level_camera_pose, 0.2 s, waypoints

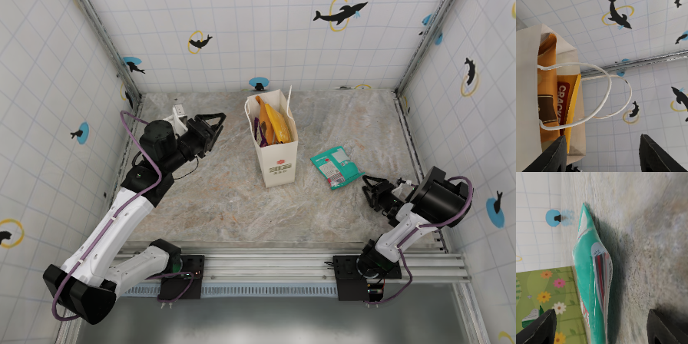R 352 910 455, -47 32 82, 19 95 -26, 53. L -119 579 473, 63 16 76, 29 -96 -4, 44. Camera 943, -3 87 49, 100 3 0
R588728364453532582519595474053 L470645368563516576529404496044

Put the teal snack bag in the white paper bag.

R585728367452534581516594471054 L470645368563516576530405495044
